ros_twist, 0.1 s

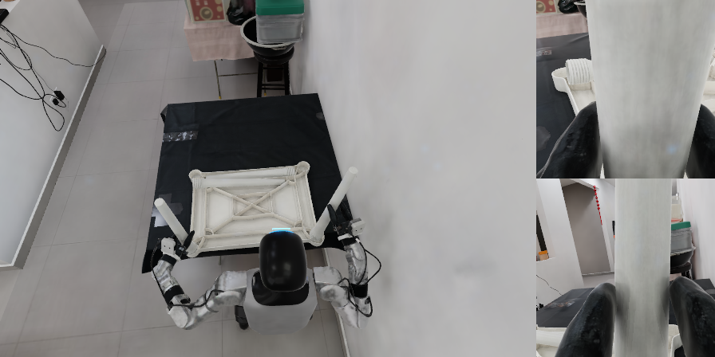R 248 -214 290, 92 27 27, 32 -94 -15, 33. L 242 335 161, 91 -40 -5, -40 -92 2, 37. Camera -186 40 1159, 55 -2 -84, -5 -100 -1

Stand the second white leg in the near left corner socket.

right_twist: {linear: {x: 0.024, y: -0.035, z: -0.024}, angular: {x: 0.01, y: 0.03, z: -0.02}}
right_gripper: {position: 0.000}
left_twist: {linear: {x: 0.000, y: 0.000, z: 0.000}, angular: {x: 0.00, y: 0.00, z: 0.00}}
left_gripper: {position: 0.000}
